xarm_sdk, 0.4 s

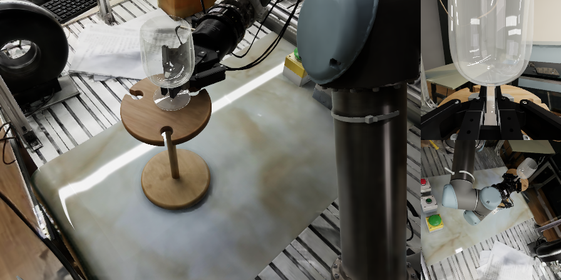R 502 159 277, -36 93 1, 93 36 0, 12. Camera 130 396 709, 45 -40 -80, -65 -76 1
arm.set_servo_cartesian([501.6, 159.1, 277.1, -23.2, -89.7, -45.7])
arm.set_gripper_position(114)

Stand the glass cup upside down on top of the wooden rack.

arm.set_servo_cartesian([501.4, 159.2, 276.3, -19.7, -89.7, -49.2])
arm.set_gripper_position(495)
